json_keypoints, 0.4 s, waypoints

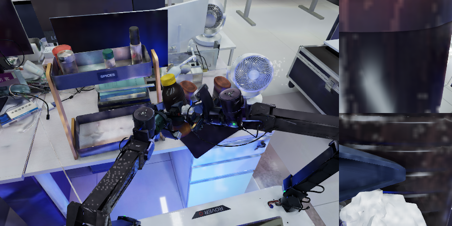R 272 37 311, 68 65 -34, 69 -73 0, 44. L 312 73 329, 70 -72 0, 67 65 -35, 56. Camera -286 236 867, 71 -17 -69, -24 -97 0
{"right": {"points": [190.3, -40.8, 351.6, 250.4, 60.0, 311.0, 294.3, 13.7, 311.3]}, "left": {"points": [228.2, 159.5, 329.4, 337.4, 98.4, 315.6, 286.3, 48.5, 342.1]}}

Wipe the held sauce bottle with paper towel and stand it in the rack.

{"right": {"points": [180.8, -49.7, 314.9, 256.7, 34.3, 274.0, 270.4, 19.7, 274.2]}, "left": {"points": [227.7, 158.8, 328.6, 322.7, 83.7, 321.3, 298.6, 60.5, 333.6]}}
